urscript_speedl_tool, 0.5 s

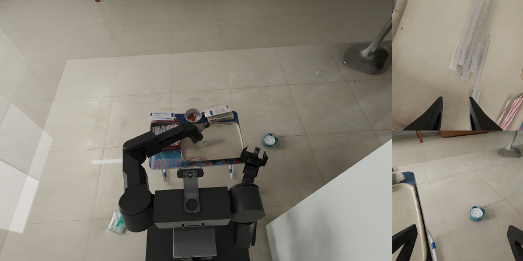R 321 1207 598, 34 30 89, 93 0 -36, 99. L -11 1214 692, 31 93 20, 46 3 -89, 28. Camera 1294, -2 85 52, 100 2 0

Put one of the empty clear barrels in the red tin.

speedl(in_tool([0.000, 0.000, 0.000, 0.00, 0.00, 0.00]), a=5) # right
rq_move(2) # right
speedl(in_tool([-0.021, 0.046, 0.020, -0.15, -0.10, 0.29]), a=5) # left
rq_move(181) # left
